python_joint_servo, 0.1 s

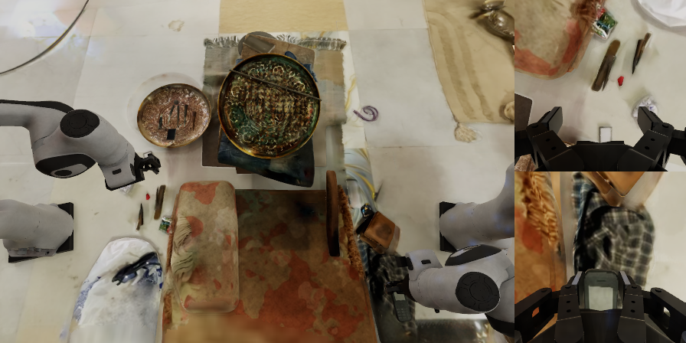R joints 23 -14 24 -167 12 153 62, -180 -422 116, 0 0 -100, 12 -99 0, 38. L joints 13 -17 -4 -157 -2 140 48, 140 350 183, 0 0 -100, -34 94 0, 85. Camera -154 -23 1017, 34 1 -94, 0 -100 -1
right.servo_j([0.406, -0.252, 0.419, -2.912, 0.214, 2.671, 1.076])
right.gripper.move(0.038)
left.servo_j([0.220, -0.293, -0.066, -2.735, -0.028, 2.438, 0.834])
left.gripper.move(0.085)

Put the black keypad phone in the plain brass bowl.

right.servo_j([0.521, -0.279, 0.507, -2.924, 0.287, 2.657, 1.176])
right.gripper.move(0.000)
